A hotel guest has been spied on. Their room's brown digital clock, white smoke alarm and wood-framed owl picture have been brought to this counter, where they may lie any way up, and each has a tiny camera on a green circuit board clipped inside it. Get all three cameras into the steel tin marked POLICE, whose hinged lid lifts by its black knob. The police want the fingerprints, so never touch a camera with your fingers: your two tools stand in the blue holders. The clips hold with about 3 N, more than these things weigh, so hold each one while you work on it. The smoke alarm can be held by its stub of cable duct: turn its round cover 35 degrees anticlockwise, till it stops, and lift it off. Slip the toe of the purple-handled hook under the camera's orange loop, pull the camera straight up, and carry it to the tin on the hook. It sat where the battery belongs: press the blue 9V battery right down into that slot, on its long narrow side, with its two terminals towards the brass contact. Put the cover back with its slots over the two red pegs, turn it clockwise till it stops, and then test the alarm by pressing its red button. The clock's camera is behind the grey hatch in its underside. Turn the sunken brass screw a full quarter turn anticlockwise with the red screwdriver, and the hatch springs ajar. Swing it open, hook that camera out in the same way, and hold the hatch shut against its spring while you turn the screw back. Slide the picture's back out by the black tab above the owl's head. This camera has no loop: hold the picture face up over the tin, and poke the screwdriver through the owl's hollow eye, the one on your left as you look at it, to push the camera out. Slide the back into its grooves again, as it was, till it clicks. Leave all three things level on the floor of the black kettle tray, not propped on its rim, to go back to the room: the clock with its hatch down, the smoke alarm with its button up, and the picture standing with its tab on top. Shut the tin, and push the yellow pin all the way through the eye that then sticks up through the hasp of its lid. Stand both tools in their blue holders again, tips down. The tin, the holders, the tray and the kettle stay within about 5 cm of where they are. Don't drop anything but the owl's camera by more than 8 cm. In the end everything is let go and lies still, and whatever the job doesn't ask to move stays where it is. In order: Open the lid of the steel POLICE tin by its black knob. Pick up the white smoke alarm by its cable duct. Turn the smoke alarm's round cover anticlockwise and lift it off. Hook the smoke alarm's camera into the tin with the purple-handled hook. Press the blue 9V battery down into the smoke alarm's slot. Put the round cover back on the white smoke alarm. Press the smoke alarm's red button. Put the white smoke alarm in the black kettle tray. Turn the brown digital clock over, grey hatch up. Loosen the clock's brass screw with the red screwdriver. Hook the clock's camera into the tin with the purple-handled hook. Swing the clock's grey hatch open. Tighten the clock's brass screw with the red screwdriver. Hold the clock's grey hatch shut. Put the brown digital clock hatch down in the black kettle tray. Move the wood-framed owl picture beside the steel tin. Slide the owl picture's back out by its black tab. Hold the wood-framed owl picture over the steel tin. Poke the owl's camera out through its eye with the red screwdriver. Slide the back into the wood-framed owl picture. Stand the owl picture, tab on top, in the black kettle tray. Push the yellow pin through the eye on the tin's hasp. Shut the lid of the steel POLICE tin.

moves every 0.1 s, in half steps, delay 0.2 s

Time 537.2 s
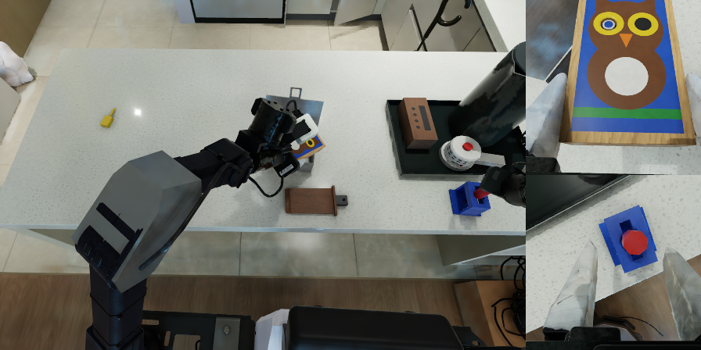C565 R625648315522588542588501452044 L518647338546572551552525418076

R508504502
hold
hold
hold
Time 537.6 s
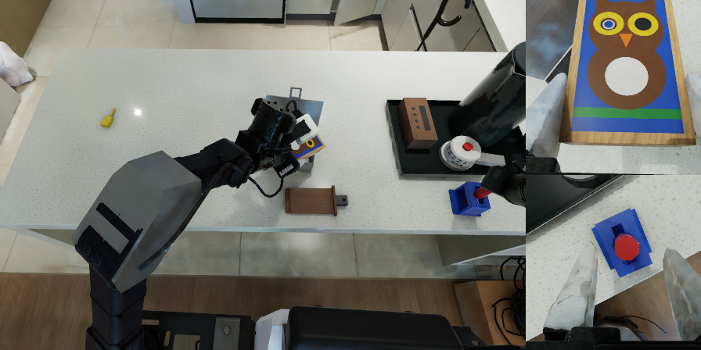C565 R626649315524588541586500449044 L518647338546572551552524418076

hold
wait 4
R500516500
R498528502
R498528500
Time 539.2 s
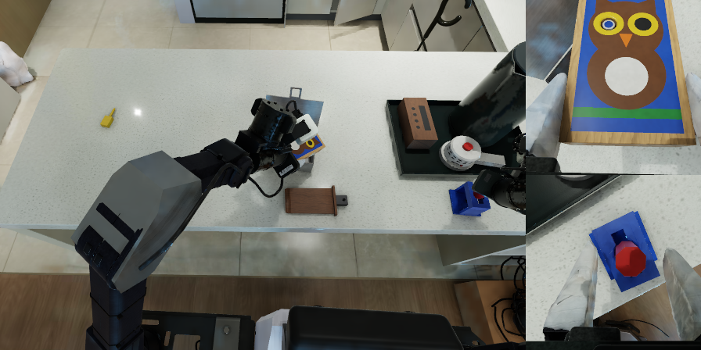C565 R627656316525588541585501448044 L518647338546572551552524418076

R498514498
R498506498500500500460
R498502498500500500460
R498500498500500500470
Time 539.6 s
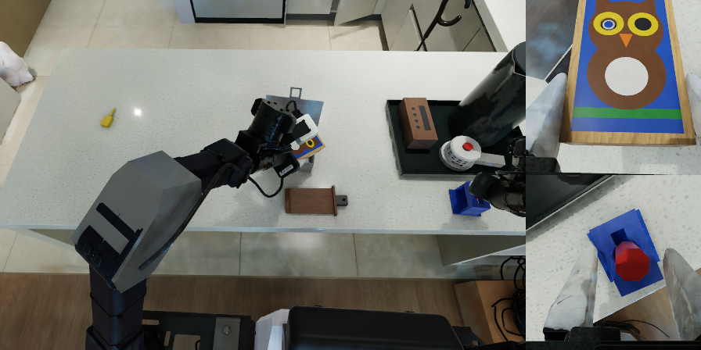C565 R627659316524588541585500448038 L518647338546572551552524418076

R498500498500500500481
R498500498500500500481
R498502498500500500481
hold
hold
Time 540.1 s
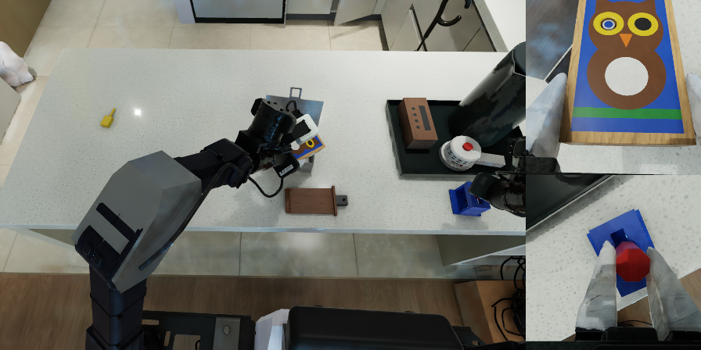C565 R627659316525588541585501447019 L518647338546572551552524418076

hold
hold
R500484504 L498512502
R502468506 L496526504
R502456506 L496532504
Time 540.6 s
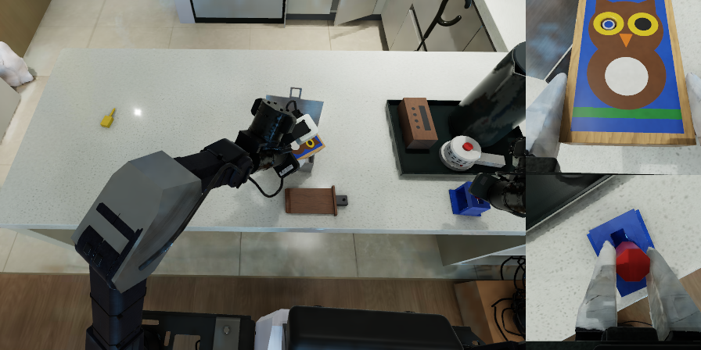C565 R627659315525588540585500447019 L518647338547572552553525419076

R502444508 L496536502
R502442508 L496524502
R502442506 L496512502
R500442506 L496506502
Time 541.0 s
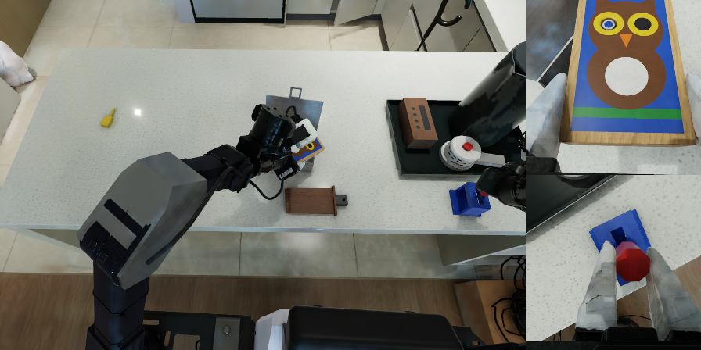C565 R627652315524589539585500447019 L518651338547572552552525419076

R500442506 L496506502
R493450508504496500490 L496506502
R485460511504492502490 L496506502
R459476519506482504490 L496506502
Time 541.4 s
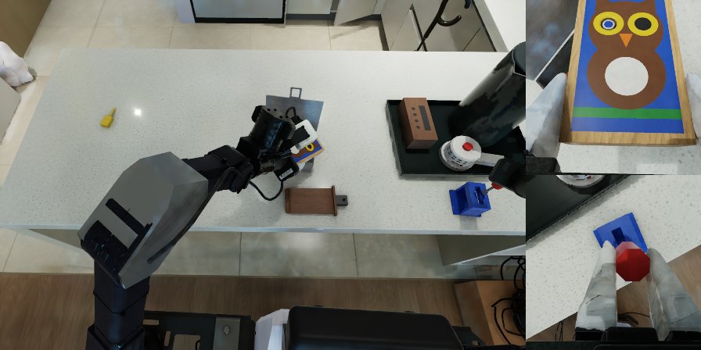C565 R627642315525589539585500447019 L518651338547572552552525418076

R439484526508474505490 L498504500
R428488529508468507490
R426486531511466509490
R443488524508474507490
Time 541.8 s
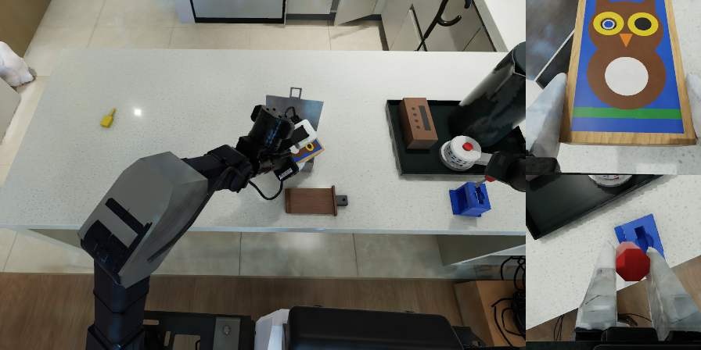C565 R619639318517588544590504457019 L518651338547572551552524418076

R443488524508476505490
R434488528508472507490
R441490526508474505490
R443492526508474505490
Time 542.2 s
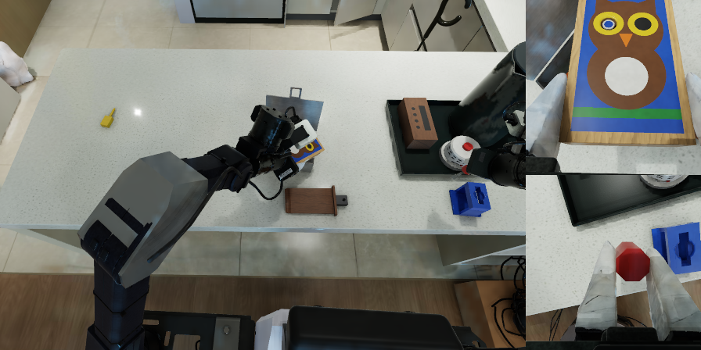C565 R606637323502586550597511477020 L518651338547572551552524418076

R434490528508470507490
R441490526506474508490
R443490526508476507490
R434490528508472507490
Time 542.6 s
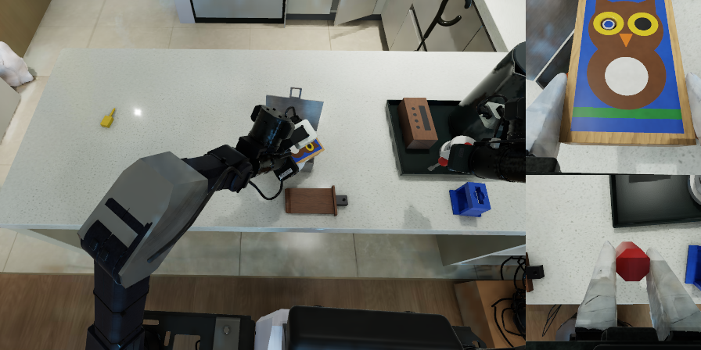C565 R595637327489584553599516494020 L518651338547572551552524418076

R441490524508474505490
R441490524508474505490
R433488526508470507490
R441490526508476507490
